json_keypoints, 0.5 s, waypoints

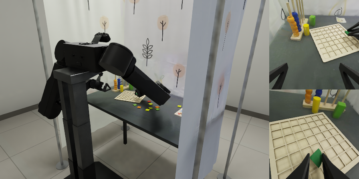R 515 103 49, 21 84 -50, 98 -15 16, 23. L 331 275 113, 89 0 -45, 0 -100 0, 99. Camera -559 -776 589, 72 60 -34, 64 -77 0
{"right": {"points": [489.9, 2.1, 108.5, 494.4, 106.4, 45.5, 536.4, 99.7, 52.3]}, "left": {"points": [224.2, 274.9, 167.3, 331.4, 215.4, 113.4, 331.4, 334.4, 113.3]}}

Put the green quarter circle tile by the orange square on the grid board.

{"right": {"points": [502.2, 40.3, 102.6, 522.8, 146.2, 46.9, 557.4, 134.7, 49.9]}, "left": {"points": [224.4, 274.8, 167.3, 331.6, 215.3, 113.4, 331.6, 334.2, 113.1]}}
